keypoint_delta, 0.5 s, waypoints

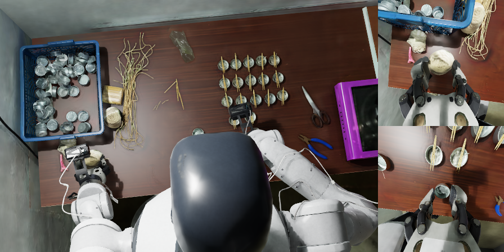R 191 1519 225, -6 97 24, 96 -1 27, 37. L -305 1488 145, -18 77 62, 96 0 27, 52. Camera 1562, 0 99 17, 100 0 0

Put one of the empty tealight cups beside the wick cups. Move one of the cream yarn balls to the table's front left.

R535495539505500502490501498 L501502458537501488541501524
